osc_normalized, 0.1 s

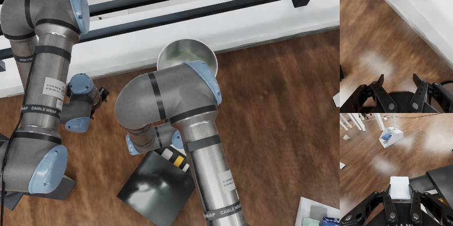R 432 -185 135, -3 -63 -78, -93 31 -21, 56. L 350 290 127, 0 -1 -100, 100 -9 0, 88. Camera 121 -185 1597, 24 13 -96, 49 -87 0

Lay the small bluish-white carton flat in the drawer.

[-0.037, 0.003, 0.017, -0.006, 0.043, 0.043, 0.63, 0.000, 0.000, 0.000, 0.000, 0.000, 0.000, -1.00]
